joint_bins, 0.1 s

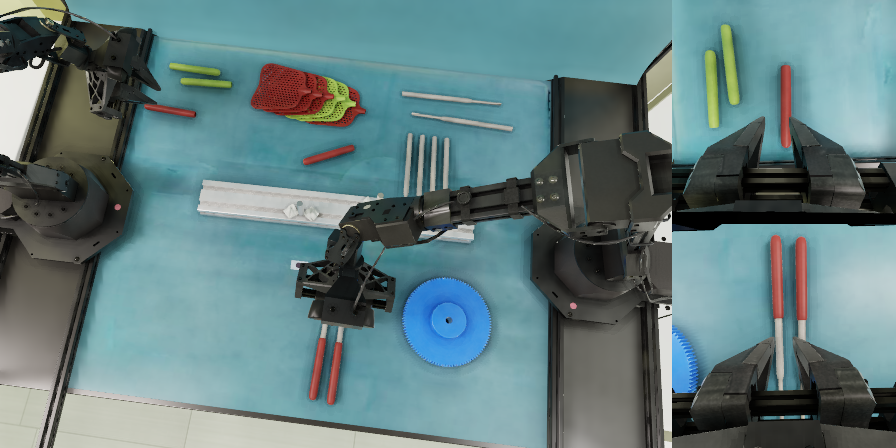R joints 6 25 11 42 58 -107, -149 -35 56, -56 4 -83, 4 100 2, 18. L joints 93 -7 58 -50 49 136, 227 358 57, 8 -56 -82, -99 8 -14, 20. Camera -239 -27 897, 29 2 -96, 11 -99 1

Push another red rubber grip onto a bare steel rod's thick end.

129 120 132 126 122 144 74 128 128 128 128 128 128 79
